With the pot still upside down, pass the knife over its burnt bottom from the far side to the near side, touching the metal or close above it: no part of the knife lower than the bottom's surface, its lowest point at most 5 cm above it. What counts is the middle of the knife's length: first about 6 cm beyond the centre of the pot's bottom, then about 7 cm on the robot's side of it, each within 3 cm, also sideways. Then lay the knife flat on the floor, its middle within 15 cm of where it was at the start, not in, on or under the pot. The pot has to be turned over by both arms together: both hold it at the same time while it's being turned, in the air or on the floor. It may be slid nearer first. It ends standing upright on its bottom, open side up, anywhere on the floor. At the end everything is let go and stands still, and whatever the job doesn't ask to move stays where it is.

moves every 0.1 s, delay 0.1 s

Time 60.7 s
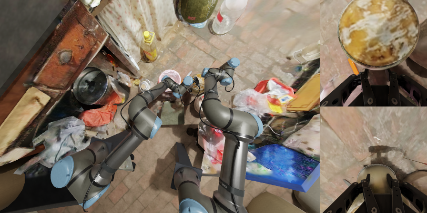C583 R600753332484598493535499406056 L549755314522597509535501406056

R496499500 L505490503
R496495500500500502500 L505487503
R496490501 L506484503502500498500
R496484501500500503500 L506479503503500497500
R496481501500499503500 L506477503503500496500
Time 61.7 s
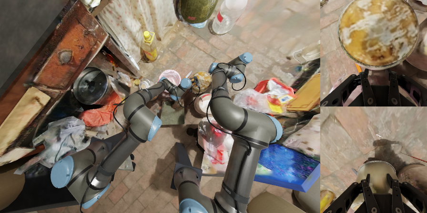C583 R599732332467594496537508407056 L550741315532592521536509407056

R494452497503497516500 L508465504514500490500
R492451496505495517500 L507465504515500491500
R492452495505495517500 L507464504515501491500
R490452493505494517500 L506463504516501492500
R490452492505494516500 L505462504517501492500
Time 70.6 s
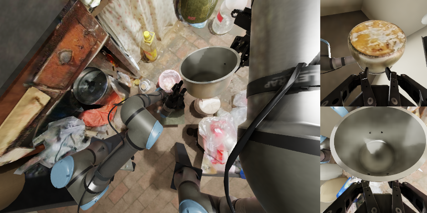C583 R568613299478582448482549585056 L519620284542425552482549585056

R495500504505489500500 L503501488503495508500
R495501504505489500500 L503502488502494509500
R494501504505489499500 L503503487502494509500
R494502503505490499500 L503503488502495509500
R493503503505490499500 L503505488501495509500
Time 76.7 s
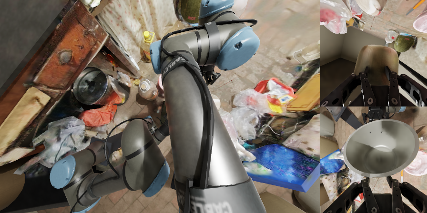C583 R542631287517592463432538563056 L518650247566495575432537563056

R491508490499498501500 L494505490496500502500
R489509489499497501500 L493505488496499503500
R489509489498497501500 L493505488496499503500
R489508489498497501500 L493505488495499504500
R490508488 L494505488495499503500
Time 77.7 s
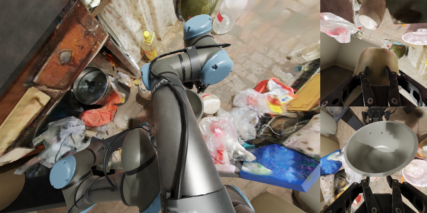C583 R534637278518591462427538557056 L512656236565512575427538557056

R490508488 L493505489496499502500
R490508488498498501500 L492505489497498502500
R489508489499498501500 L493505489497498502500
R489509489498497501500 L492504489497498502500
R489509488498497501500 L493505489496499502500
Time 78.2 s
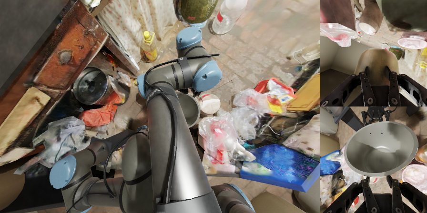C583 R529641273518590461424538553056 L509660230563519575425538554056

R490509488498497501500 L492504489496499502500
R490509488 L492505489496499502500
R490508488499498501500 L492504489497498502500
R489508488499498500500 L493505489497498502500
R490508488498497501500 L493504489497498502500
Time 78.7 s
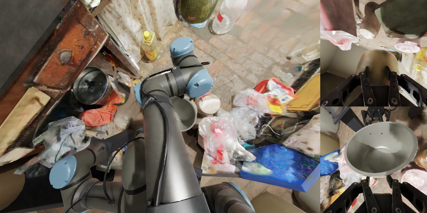C583 R524645268518590460422538550056 L506663224561526575422538550056

R489508489498497501500 L492504490497498502500
R490508488498497501500 L492504489497498502500
R489509488 L492505489497498502500
R490508488499498501500 L492504489497498501500
R490508488499498501500 L492504490498498501500
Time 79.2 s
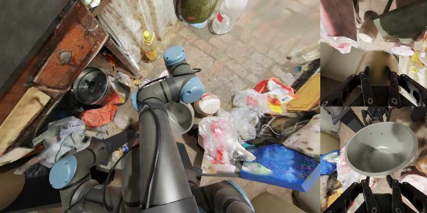C583 R520649264519589459420538546056 L503666218559532574420538547056

R490508488498497501500 L493504489498498501500
R490508488498498500500 L493505489497498502500
R489509488498498501500 L492505489497498502500
R490509488499498501500 L492504489497498501500
R490508488499497501500 L492504489498498501500
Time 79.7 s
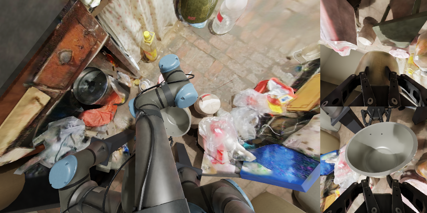C583 R515652259519589459418538542056 L500668213556537574418538543056

R490508487499497500500 L493504489498498501500
R490508487498497500500 L493504489498498501500
R490508488 L493504490498498501500
R491507489498498501500 L493503491498498501500
R492507490 L493503492498498501500
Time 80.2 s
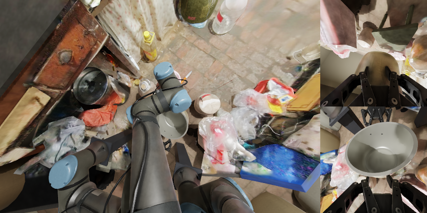C583 R511655255520589458416538539056 L497671208554540574417538540056

R493506490 L494502492
R494506491499499500500 L495502493499498501500
R495505492 L496501494
R495504493499498500500 L496501495499498501500
R495504493 L496501496
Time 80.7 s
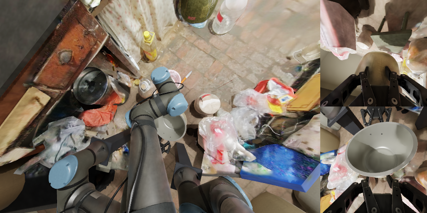C583 R508657252521588458415537537056 L495672204552543574415537538056

R495504493 L496501496498498500500
R496504494499499500500 L497501497
R497503494 L497500497
R497503494 L497500498
R498503494499499501500 L497500498
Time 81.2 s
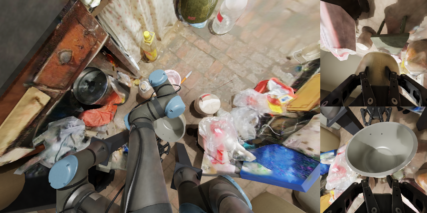C583 R506658250521588458414538535056 L494673201551545574415538536056

R497503495 L497501498500499500500
R497502495 L497500499
R498502496 L497500499499499501500
R498502496 L497500499
R499502496 L498499499
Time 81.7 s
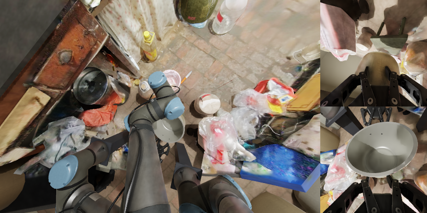C583 R505659248521588458414537534056 L493674200550545574414537535056

R499502496 L499500499
R498502496499499500500 L498500500
R498502496 L498500499500498500500
R498502496 L498500499
R499502496 L498499499
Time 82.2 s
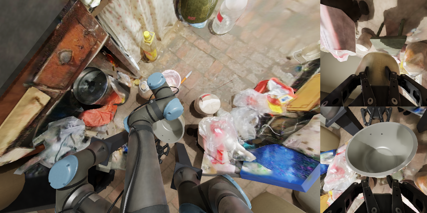C583 R504660247521588458413537534056 L492674199549546574414537534056

R499502496 L499499500
R499502496 L498499500
R499502496 L498500500
R499502497 L498500500
R499502497
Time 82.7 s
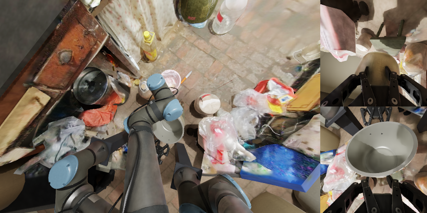C583 R504660247521588458413537533056 L492675198549546574414537534056

R500501498
R500501498
R500501498 L499499502
R500501498 L499499502
R500501498 L499499502
R500501498 L499499502
R500501498 L499499502
R496503494498499500500 L497501497499499500500
R493506490498498500500 L495503492498498500500
R491508486498497500500 L493504489497497501500
R491508486 L493503489498497501500
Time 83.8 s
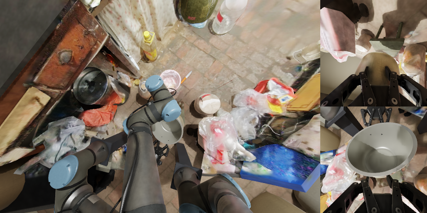C583 R502662244522588458413537531056 L491676195548548573413538532056

R491508486498498500500 L493503489
R491507486498498500500 L493503490499498500500
R491508487498497500500 L494503490498498500500
R491508487 L493503489498497500500
R492508486498498500500 L494503489498497500500
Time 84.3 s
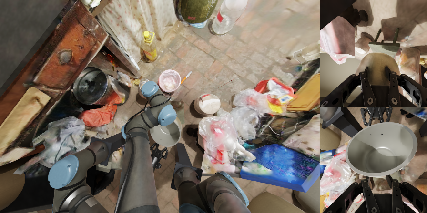C583 R498664240523587457411537528056 L489678190546551573412538529056

R492508486498498500500 L493503489
R491508486498497500500 L494503489498498501500
R493506488 L494502492
R493506489 L495502492499498500500
R493506488498498500500 L494503491499498500500
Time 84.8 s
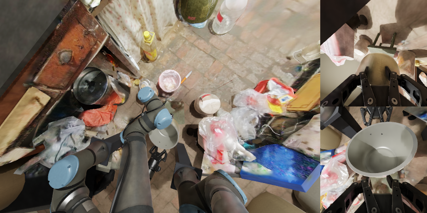C583 R494667235525587457410537524056 L486680185543554573411538525056

R491508486498498500500 L493504489499497500500
R491508486498497500500 L494503489499497500500
R492508486 L494503489499497500500
R495506490 L497501493
R495506490499498500500 L496502494
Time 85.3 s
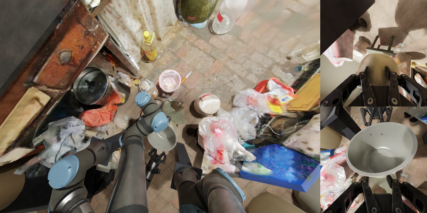C583 R490670230526586457410537521056 L484682179540555573410538521056

R493507490498497500500 L495502493499498500500
R491508486498497500500 L494504490499497500500
R492508486498498500500 L494504489499497500500
R492508486499498500500 L494504490499497500500
R492508487498497500500 L495504490499497500500
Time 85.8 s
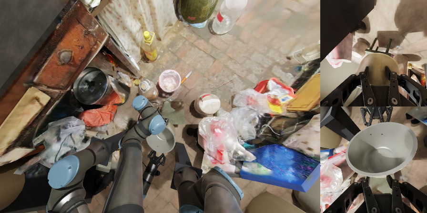C583 R486673225527586457409537517056 L482685175538557573409538518056

R492509487498497499500 L496504490499497500500
R492509486498497499500 L495505490499498500500
R492509487498497500500 L495504490499497500500
R492508487498497500500 L495505490499497500500
R495506490 L497502493
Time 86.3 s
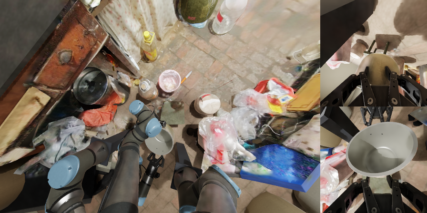C583 R481676220529585456408537512056 L479688169534559573408538513056

R495507490 L497503494499498500500
R494508490499498500500 L496504493
R492510487498497500500 L495506491499497500500
R492509487498497500500 L495506491499497500500
R492509488498497500500 L496506491499497500500
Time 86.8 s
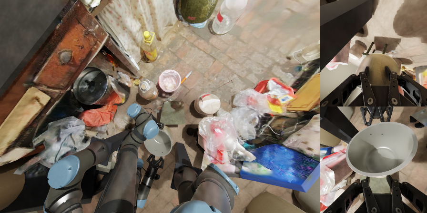C583 R478680216530585457407537508056 L477690165532561573408538509056

R494507489 L497504493
R494508490498498500500 L497505493499497500500
R494509490498498500500 L496506493499497500500
R492511489498497500500 L495507492499496501500
R491511489498496500500 L495507493500497501500
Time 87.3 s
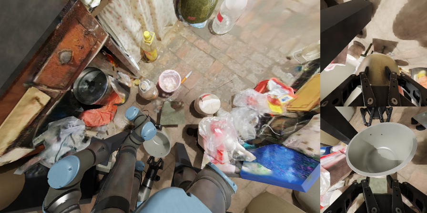C583 R474683212531584456407536504056 L476693161529562573407537505056

R491511489498496500500 L495507493499497501500
R492510489498497500500 L495507492499497500500
R492510489499497500500 L495508493499497501500
R493511489498497500500 L495508493500496501500
R493512490498497500500 L496509494499497501500
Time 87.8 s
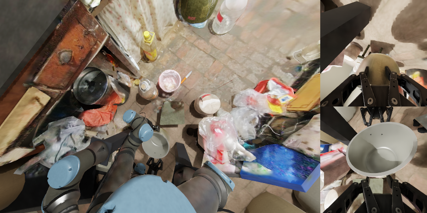C583 R469688208533584457407536499056 L474697157524564573407536500056

R493512490498497500500 L495509494499497500500
R492511490498497500500 L495509494499497500500
R492511489498497500500 L494510494500496501500
R492512490498497500500 L495510494500496501500
R493513490498497500500 L495511495500497501500
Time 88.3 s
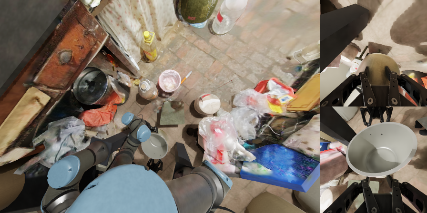C583 R466692205534584457407535494056 L472700154521565573407536495056

R493513491498497500500 L495511496499497501500
R493513491498497500500 L494511496499497502500
R493513491498497500500 L494511495499497502500
R493513491498497501500 L494511495500497502500
R493513491498497501500 L495512496500497501500
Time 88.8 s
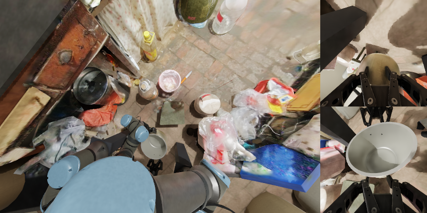C583 R462698201535583457407534489056 L471706150516567573407534489056

R494513491498497501500 L495512496499497501500
R494514492498497500500 L495512497499497501500
R494514492498498500500 L495512497499497502500
R494515492498498500500 L494512497500497502500
R495514491498498500500 L494512496499498502500
